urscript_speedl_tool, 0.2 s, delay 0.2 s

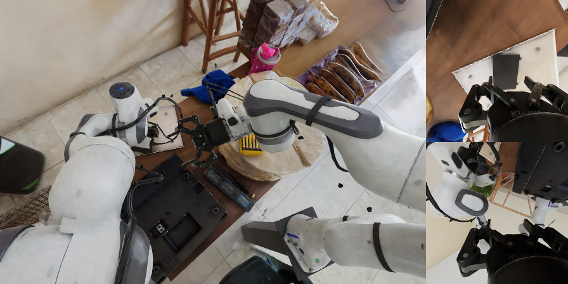R -24 582 184, -87 34 -34, 47 40 -79, 88. L -178 863 334, 1 100 -1, -99 1 13, 88. Camera 914, 14 93 35, 99 -15 0

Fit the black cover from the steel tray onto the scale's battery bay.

speedl(in_tool([0.000, 0.000, 0.000, 0.00, 0.00, 0.00]), a=5) # right
rq_move(0) # right
speedl(in_tool([0.000, 0.000, 0.011, 0.00, 0.00, 0.00]), a=5) # left
rq_move(1) # left
